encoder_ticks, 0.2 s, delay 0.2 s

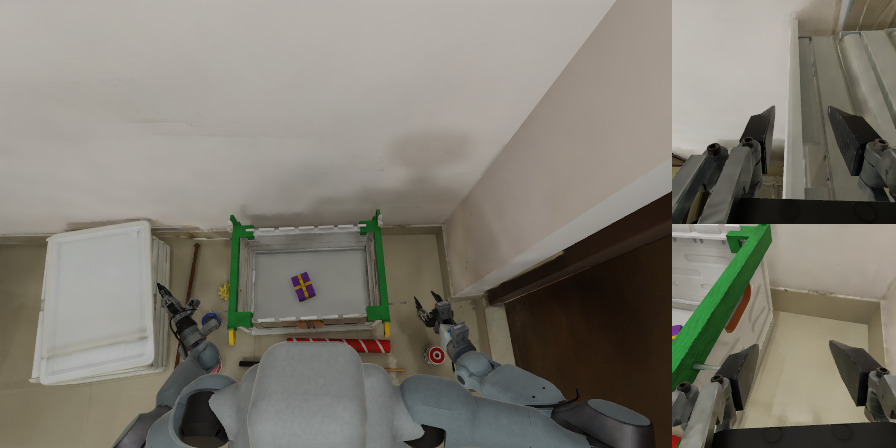R joints -22 -14 -79 127 62 25 15, 310 -333 331, 78 26 -57, 31 -95 0, 60. L joints 86 -49 -9 -76 14 31 -61, 357 576 226, 79 61 3, 1 4 -100, 42. Camera 65 -25 1568, 37 -1 -93, 0 -100 2
1802,1885,1154,3488,2750,2338,2222,60,3030,1488,1942,1184,2209,2396,1359,42

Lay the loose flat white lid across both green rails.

1802,1885,1154,3488,2750,2338,2222,61,3021,1487,1937,1166,2199,2436,1379,42
